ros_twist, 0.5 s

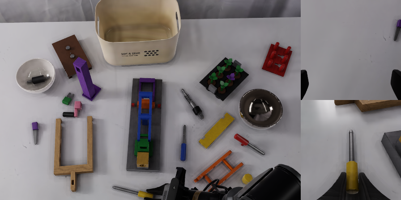R 196 -12 17, 25 81 -54, 96 -29 0, 14. L 220 397 191, 42 19 -89, 41 -91 0, 100. Camera -3 -4 968, 45 -1 -89, -3 -100 0

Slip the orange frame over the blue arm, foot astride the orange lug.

right_twist: {linear: {x: 0.012, y: -0.002, z: 0.088}, angular: {x: 0.03, y: -0.06, z: -0.01}}
right_gripper: {position: 0.000}
left_twist: {linear: {x: 0.091, y: -0.062, z: -0.003}, angular: {x: 0.01, y: -0.17, z: -0.31}}
left_gripper: {position: 0.067}
